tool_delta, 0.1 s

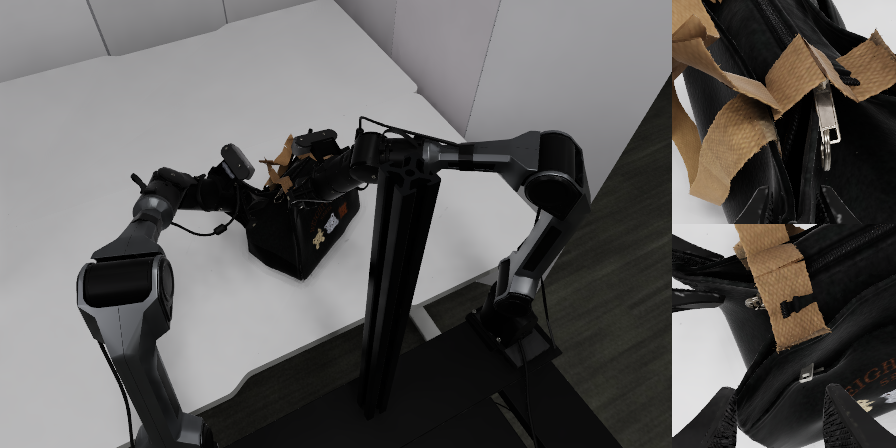R -57 717 625, -51 80 33, 78 26 56, 36. L -153 758 655, 56 66 50, 56 14 -82, 17. Camera 937, 0 79 61, 100 0 0

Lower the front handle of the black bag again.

R517506495497498525501 L498501501499499500483
